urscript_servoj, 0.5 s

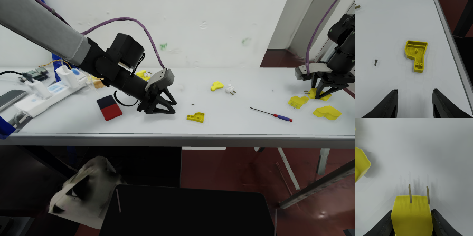R joints -9 131 99 -57 0 -87, 430 -469 20, 1 -1 -100, 98 -20 1, 33. L joints -34 124 69 1 46 44, 323 37 43, -7 -83 -56, -100 7 1, 34. Camera -6 4 338, 69 3 -72, 3 -100 -2
servoj([-0.1579, 2.2829, 1.7260, -1.0030, 0.0035, -1.5252]) # right
rq_move(162) # right
servoj([-0.5934, 2.1602, 1.2110, 0.0109, 0.8106, 0.7686]) # left
rq_move(158) # left

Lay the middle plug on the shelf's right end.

servoj([-0.1581, 2.2595, 1.7448, -1.0419, 0.0026, -1.5324]) # right
rq_move(94) # right
servoj([-0.5924, 2.1666, 1.2058, 0.0041, 0.8231, 0.7725]) # left
rq_move(159) # left
